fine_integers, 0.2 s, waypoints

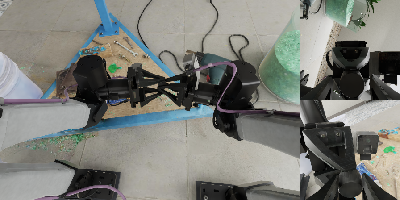R 279 0 181, 21 97 -9, 91 -23 -36, 25. L 276 10 183, 21 -98 -8, 36 0 93, 41. Camera 50 0 549, 44 8 -90, 10 -99 -5
27935,17,18116,-15575,-8450,-10585,2459,27597,974,18284,15870,4655,-1187,4145

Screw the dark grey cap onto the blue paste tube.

27629,-1120,18137,-15320,-9615,-11400,1350,28434,2884,18143,15911,5120,-1221,4158
